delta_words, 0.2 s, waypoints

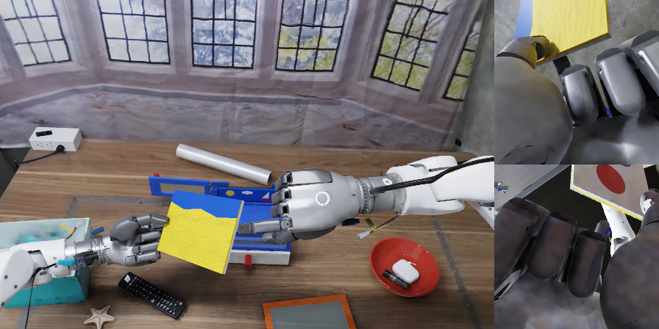R 30 533 408, -69 67 28, 72 68 16, 39, tips -51 -137 237, -48 -188 237, -17 -140 136, 2 -141 135, 18 -144 125. L -128 636 511, 72 -64 -25, 69 69 23, 5, tips -53 157 222, -54 170 222, -28 144 137, -6 148 132, 11 151 128. Camera 918, 2 69 72, 100 -3 0

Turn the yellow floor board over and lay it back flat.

R left 10 up 2 near 6 tipaway 2 ccw 2 close 1 L left 1 up 1 away 1 tipaway 0 close 5t500500500i500500500m500500500l500500500
